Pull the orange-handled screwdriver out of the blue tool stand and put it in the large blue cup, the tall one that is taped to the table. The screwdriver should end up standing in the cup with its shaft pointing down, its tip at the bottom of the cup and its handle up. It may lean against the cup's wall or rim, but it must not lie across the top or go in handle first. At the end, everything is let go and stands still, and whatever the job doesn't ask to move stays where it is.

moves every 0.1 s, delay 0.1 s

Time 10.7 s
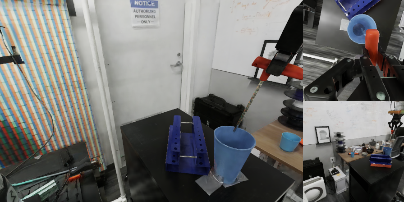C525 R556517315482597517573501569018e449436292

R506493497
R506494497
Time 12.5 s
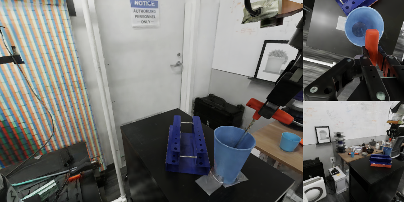C525 R557542315479596519572502570018e456439292

R495534504
R496522503
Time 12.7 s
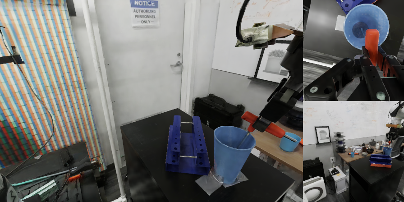C525 R556548315479596519572502570018e458440293

R496515503
R496510503
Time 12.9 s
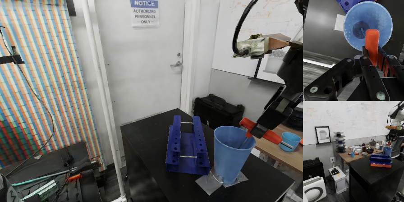C525 R556551315479596519572502570018e459440293

R496508504
R497506504
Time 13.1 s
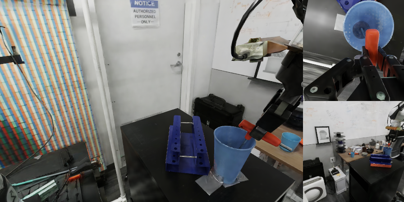C525 R556551315479596519572502570018e459441293

R497505504
R497504503
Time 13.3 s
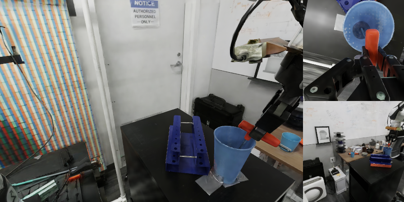C525 R556552315479596519572502570018e459441293

R497504503
R497504503
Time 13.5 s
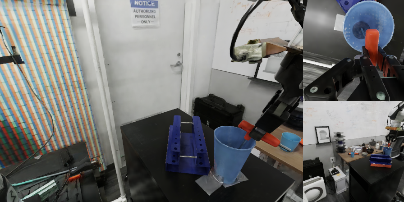C525 R556552315480596519572501570018e459441293

R496503503
R496501502
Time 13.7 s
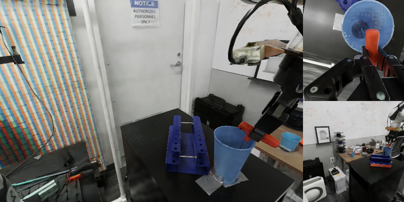C525 R556553316481596519572501570018e459440293

R496500501
R496500500
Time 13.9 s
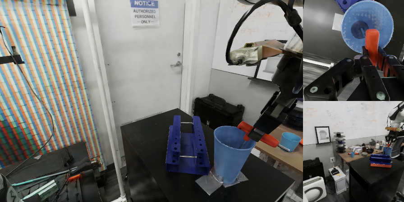C525 R556553316481596519572500570018e458440293

R497500500500500500526
R497500500500500500526
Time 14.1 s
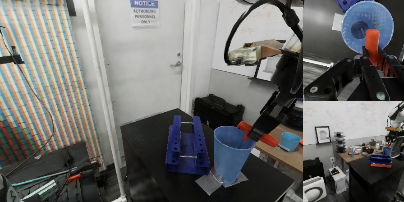C525 R556553316482596519572500570018e458440293

R497499500500500501526
R498498499500500500518
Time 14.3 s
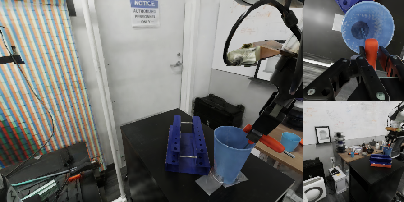C525 R556553316481596519572500570036e458440293

R501489497500500500508
R502480496
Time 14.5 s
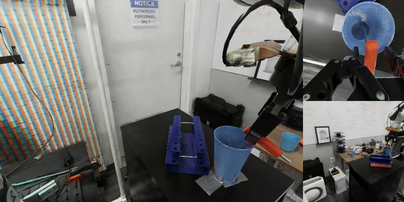C525 R556553316481596519572500570045e458440293

R506461492
R509444488
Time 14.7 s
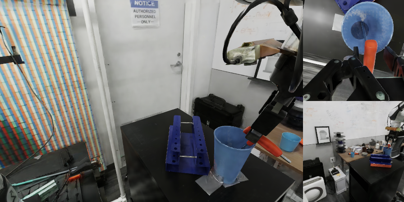C525 R556551316482597519572499570044e457439293

R509444486
R508451485
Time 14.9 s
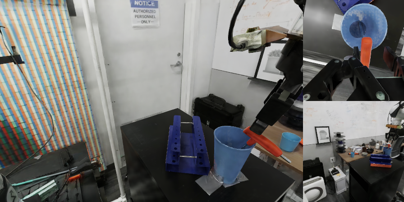C525 R558542315483596520571498570044e455438292

R505470488
R502485490498500503500
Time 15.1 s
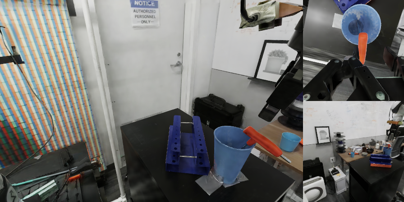C525 R559536314484596521572497570044e454438292

R501495492498500503500
R500498492498500503500
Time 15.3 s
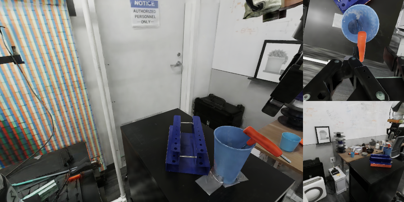C525 R559535314484596521572497570044e453438292

R501498492498500503500
R501498492498500503500
R501498492498500503500
R501498492498500503500
R501498492498500503500
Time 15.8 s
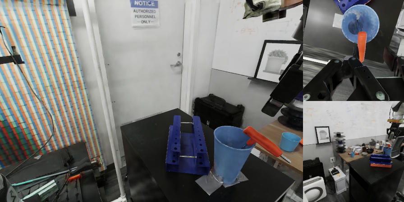C525 R558535314483596521571497570044e454438292

R502498493498500502500
R503499494
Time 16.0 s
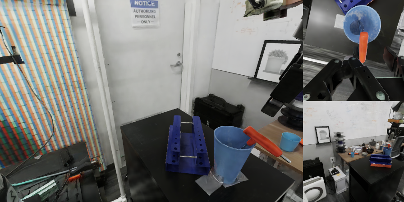C525 R558535313482596520571499570044e454438292

R503500497
R502500498
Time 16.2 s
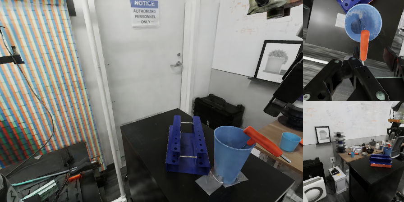C525 R558535313482596520571499570044e454438292

hold
hold
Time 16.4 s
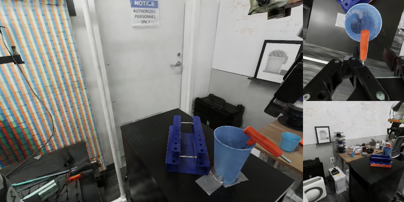C525 R559535313482596520571499570044e454438292

hold
hold
hold
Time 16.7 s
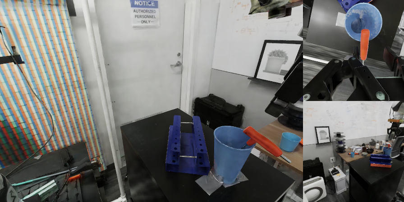C525 R559534312482596520571499570044e455438292

hold
hold
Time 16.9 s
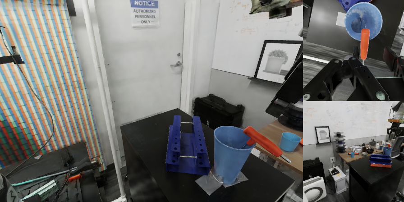C525 R559535312481596519571500570044e455438292

hold
hold
hold
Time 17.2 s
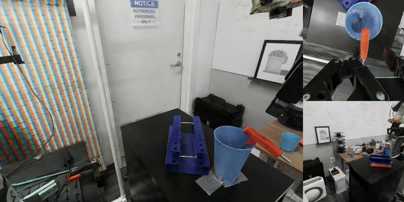C525 R559535312481596519571500570044e455438292

hold
hold
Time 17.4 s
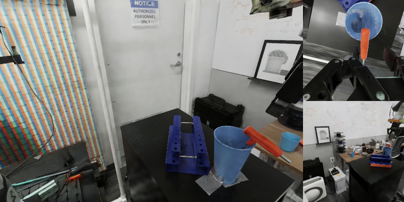C525 R559535312481596519572500570044e455438292

hold
hold
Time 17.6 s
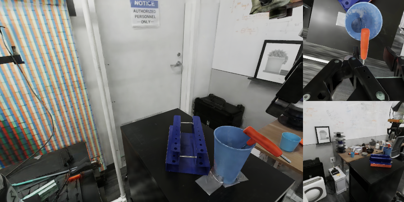C525 R559535312481596519572500570044e455438292

hold
hold
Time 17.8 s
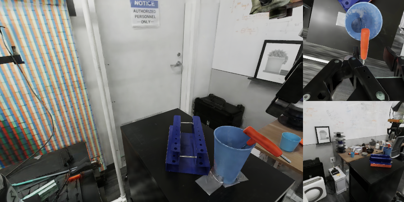C525 R559535312481596519572500570044e455438292

hold
hold
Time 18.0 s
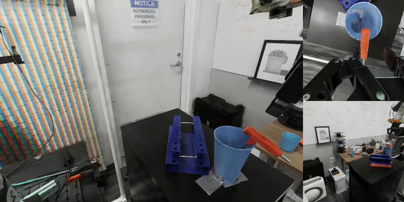C525 R559535312481596519572500570044e455438292

hold
hold
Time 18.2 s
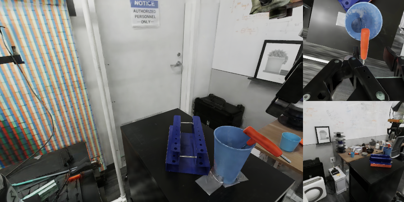C525 R559535312481596519572500570044e455438292

done
